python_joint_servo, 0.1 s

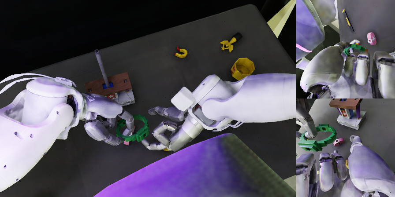R joints 82 -50 -23 99 111 -37 -17, 383 -47 74, 61 64 -46, 78 -57 24, 69, tips -38 -56 204, -36 -136 202, -14 -76 99, 6 -79 90, 22 -88 79. L joints 83 -39 -7 88 -87 39 19, 357 24 137, -60 -15 -78, 64 -68 -36, 6, tips -39 89 191, -37 101 190, -18 73 100, 1 74 93, 22 80 85. Camera 187 29 789, 35 -14 -93, -37 -93 0
right.servo_j([1.423, -0.873, -0.394, 1.726, 1.945, -0.639, -0.292])
right.gripper.move(0.069)
right.move_thumb(-0.038, -0.056, 0.204)
right.move_index(-0.036, -0.136, 0.202)
right.move_middle(-0.014, -0.076, 0.099)
right.move_ring(0.006, -0.079, 0.090)
right.move_little(0.022, -0.088, 0.079)
left.servo_j([1.448, -0.680, -0.123, 1.530, -1.521, 0.676, 0.340])
left.gripper.move(0.006)
left.move_thumb(-0.039, 0.089, 0.191)
left.move_index(-0.037, 0.101, 0.190)
left.move_middle(-0.018, 0.073, 0.100)
left.move_ring(0.001, 0.074, 0.093)
left.move_little(0.022, 0.080, 0.085)

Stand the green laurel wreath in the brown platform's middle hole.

right.gripper.move(0.071)
right.move_index(-0.035, -0.135, 0.202)
left.servo_j([1.445, -0.681, -0.127, 1.537, -1.519, 0.669, 0.332])
left.gripper.move(0.000)
